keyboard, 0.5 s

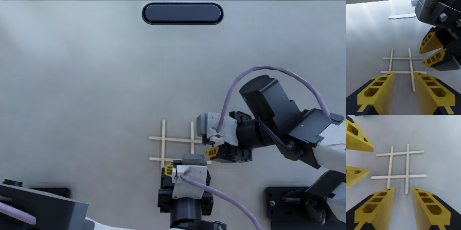R 90 667 133, -66 75 -2, 3 6 100, 32. L 30 641 74, 0 56 83, 100 4 -3, 37. Camera 699, 1 96 28, 100 -1 0

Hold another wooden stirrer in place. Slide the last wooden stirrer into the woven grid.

R> d4 f1 s35 e1 l4 z6 L> a29 f10 w1 k2 q2
